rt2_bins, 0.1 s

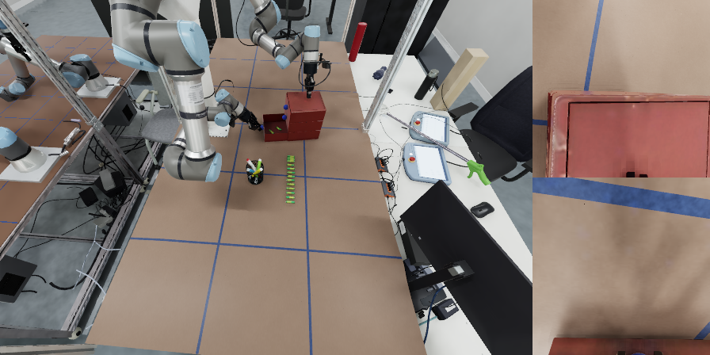R 320 -76 41, 63 10 -77, -15 99 0, 28. L 596 -12 232, 6 -42 -90, 14 -89 43, 8. Camera 431 -1133 1009, -4 58 -82, 100 6 0

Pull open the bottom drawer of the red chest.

0 127 128 128 128 128 128 255 128 128 128 128 128 128 233
